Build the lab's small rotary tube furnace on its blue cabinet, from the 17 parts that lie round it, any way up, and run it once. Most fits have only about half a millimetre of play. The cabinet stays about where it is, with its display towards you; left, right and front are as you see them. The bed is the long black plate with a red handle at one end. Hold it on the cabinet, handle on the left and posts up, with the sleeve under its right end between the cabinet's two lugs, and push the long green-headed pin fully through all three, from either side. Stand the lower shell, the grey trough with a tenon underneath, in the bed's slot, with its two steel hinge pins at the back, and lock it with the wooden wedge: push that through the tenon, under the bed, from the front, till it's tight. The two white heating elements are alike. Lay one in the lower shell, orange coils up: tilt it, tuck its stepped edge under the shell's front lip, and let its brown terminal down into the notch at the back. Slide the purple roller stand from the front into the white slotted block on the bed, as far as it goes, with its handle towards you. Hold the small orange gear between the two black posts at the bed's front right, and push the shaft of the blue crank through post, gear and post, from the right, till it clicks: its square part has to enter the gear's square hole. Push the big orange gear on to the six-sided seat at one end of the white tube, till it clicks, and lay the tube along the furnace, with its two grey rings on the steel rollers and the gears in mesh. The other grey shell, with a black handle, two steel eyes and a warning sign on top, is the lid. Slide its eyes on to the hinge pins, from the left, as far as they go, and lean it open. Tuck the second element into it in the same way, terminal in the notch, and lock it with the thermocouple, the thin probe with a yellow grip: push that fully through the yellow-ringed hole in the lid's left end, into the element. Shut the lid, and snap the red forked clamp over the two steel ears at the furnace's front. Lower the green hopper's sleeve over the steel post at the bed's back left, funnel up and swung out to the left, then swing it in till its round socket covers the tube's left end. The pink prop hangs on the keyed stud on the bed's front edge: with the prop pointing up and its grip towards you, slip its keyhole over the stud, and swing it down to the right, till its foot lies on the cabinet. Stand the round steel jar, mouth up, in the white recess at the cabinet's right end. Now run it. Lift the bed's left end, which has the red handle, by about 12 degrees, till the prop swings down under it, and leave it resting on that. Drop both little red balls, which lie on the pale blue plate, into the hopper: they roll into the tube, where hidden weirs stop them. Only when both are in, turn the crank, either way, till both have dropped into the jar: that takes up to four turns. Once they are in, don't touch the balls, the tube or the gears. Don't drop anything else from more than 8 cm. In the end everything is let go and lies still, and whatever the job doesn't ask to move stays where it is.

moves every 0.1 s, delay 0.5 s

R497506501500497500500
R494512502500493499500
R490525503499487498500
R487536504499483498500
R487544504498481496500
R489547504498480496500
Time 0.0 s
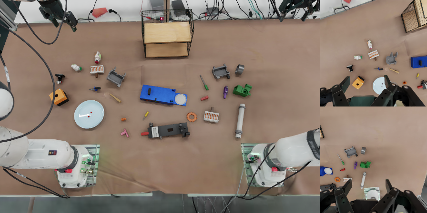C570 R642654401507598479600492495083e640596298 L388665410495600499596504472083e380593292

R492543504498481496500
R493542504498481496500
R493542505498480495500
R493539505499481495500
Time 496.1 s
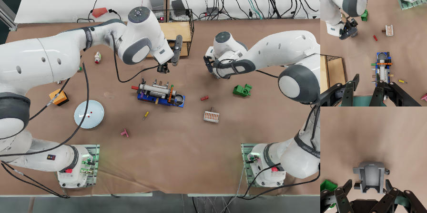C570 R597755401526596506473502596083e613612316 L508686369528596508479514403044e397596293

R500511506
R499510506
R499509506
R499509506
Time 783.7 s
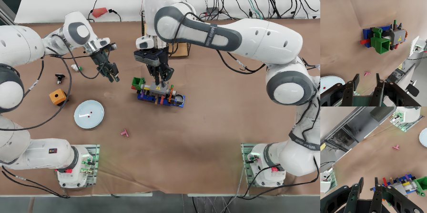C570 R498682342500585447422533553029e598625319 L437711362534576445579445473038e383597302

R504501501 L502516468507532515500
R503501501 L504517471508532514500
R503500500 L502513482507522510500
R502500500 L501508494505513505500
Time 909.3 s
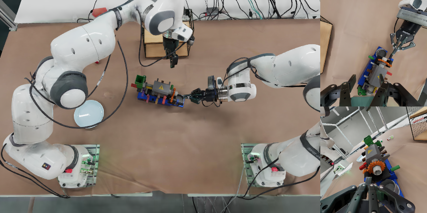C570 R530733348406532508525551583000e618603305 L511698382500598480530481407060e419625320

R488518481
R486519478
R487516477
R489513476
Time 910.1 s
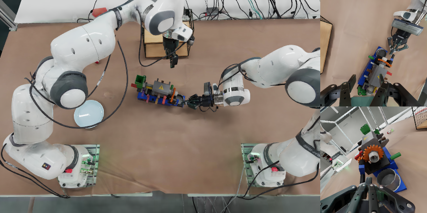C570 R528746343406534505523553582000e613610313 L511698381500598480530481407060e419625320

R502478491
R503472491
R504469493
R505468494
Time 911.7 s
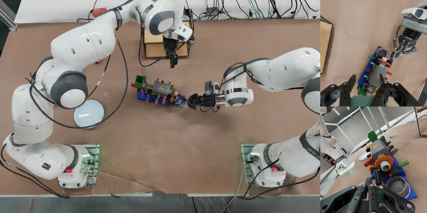C570 R527734341405532507523552582000e617602304 L511698381500598480530481407060e419625320

R498532505496498499500
R496529500498497499500
R496524496
R496519494
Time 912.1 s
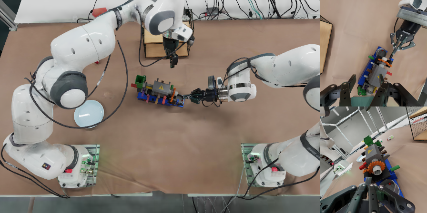C570 R530734348406532508525551583000e618603305 L511698381500598480530481407060e419625320

R496513495
R495510495
R494508494
R493508492
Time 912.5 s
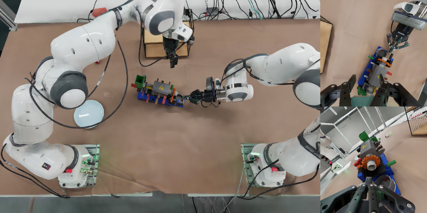C570 R530741349406534507525553581000e616607310 L511698381500598480530481407060e419625320

R493508491
R493509491
R495508494
R496507496
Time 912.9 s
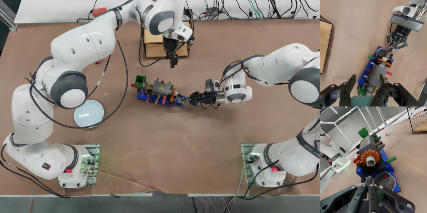C570 R530744347406534506524553581000e615609312 L511698381500598480530481407060e419625320

R497506498
R498505499
R498505499
R498505499
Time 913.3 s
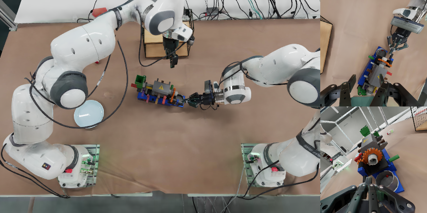C570 R529744345406534505523553582000e614609312 L511698381500598480530481407060e419625320

R498505499
R498504499
R499503501
R500501502
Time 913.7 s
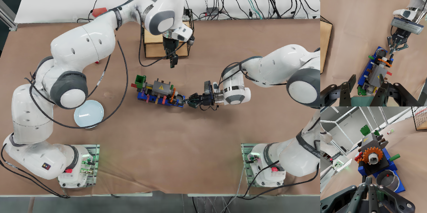C570 R529745345406534505523553582000e614609312 L511698381500598480530481407060e419625320

R500500503
R500499503
hold
hold
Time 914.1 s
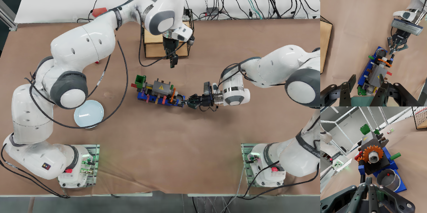C570 R528746344406534505523553582000e613610313 L511698381500598480530481407060e419625320

hold
hold
hold
R506502498
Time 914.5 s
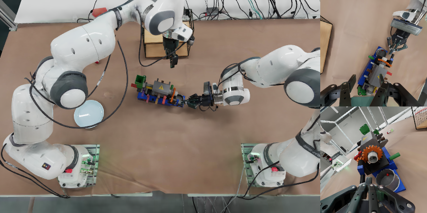C570 R528746344406534505523553582000e613610313 L511698381500598480530481407060e419625320

R512505497
R523505497
R532504495
R541496495499499501540
R547487495499498501540
R538485496500498501540
R538473498500498501540
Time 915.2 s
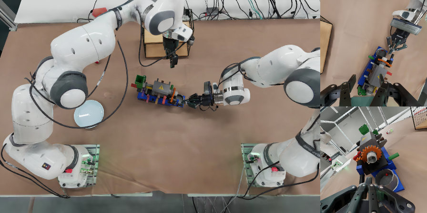C570 R529747345406534506524553582000e613610313 L511698381500598480530481407060e419625320

R538463497501498501534
R541454497500498500521
R543447498499498500509
R541447498
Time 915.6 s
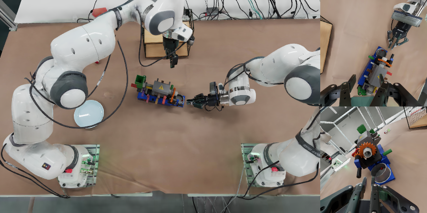C570 R539749346406534507525553581019e615610314 L511698381500598480530481407060e419625320

R537449497
R530458495
R525465492
R517475490
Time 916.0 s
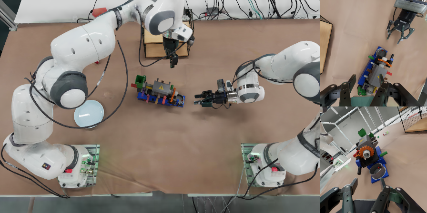C570 R548744348406533506524552582060e621607312 L511698381500598480530481407060e419625320

R512483489
R509488488
R508491489
R508491490
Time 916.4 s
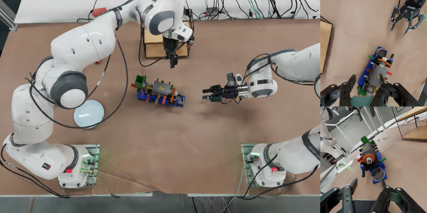C570 R557733351406533507524552582060e628600304 L511698381500598480530481407060e419625320

R507490490
R507490493
R505491495
R502493497
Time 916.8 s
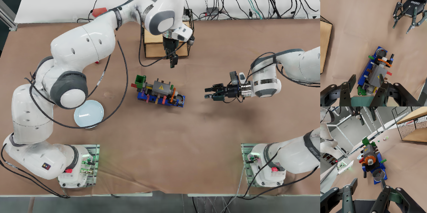C570 R559730351406533507524552582060e630598300 L511698381500598480530481407060e419625320

R500497498
R498501499
R498503500
R498504501
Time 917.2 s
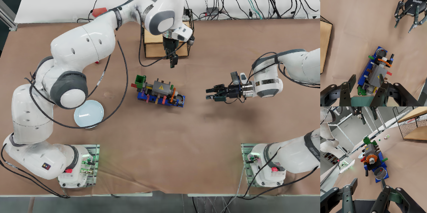C570 R561729349406533505523554581060e631597299 L511698381500598480530481407060e419625320

R499504501
R500505502
R500505502
R500505502
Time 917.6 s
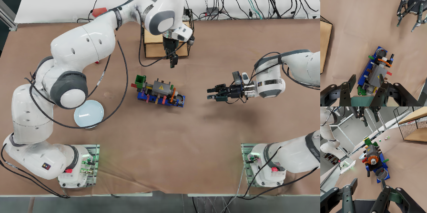C570 R561726348406533505523554581060e632596296 L511698381500598480530481407060e419625320

R500504502
R500504502
R499504502
R499503502
R499503502
R499502502
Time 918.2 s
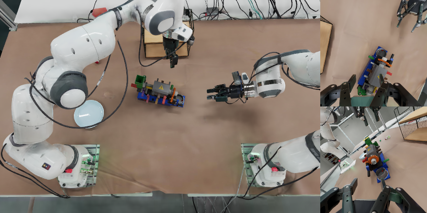C570 R561726348406533505523553581060e632596296 L511698381500598480530481407060e419625320

R499502502
R499501502
hold
hold
hold
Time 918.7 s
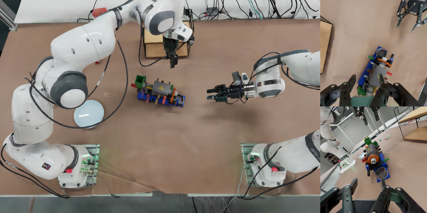C570 R561727348406534505523554581060e632596297 L511698381500598480530481407060e419625320

hold
hold
hold
hold
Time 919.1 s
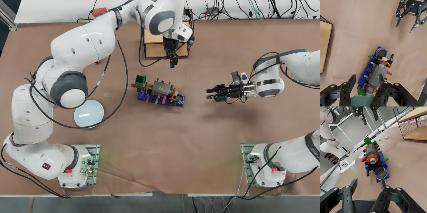C570 R561728349406534504523554581060e632596298 L511698381500598480530481407060e419625320

done
